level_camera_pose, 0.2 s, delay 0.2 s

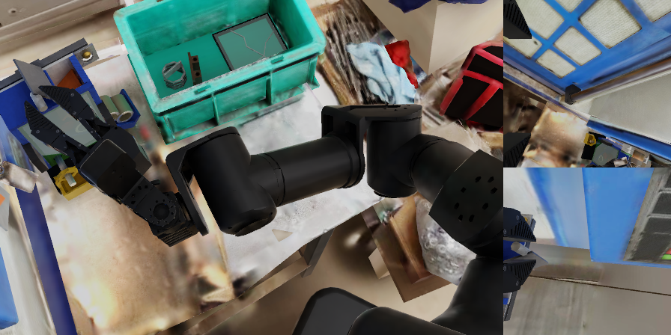R -288 740 371, -76 7 65, 64 -11 76, 23. L -174 492 -144, -45 82 36, 62 -1 79, 108. Camera 1032, 0 94 35, 100 0 0
R428685343424507565564489576023 L456623214455582536562499579108

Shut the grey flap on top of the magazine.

R433685346424508565565518574023
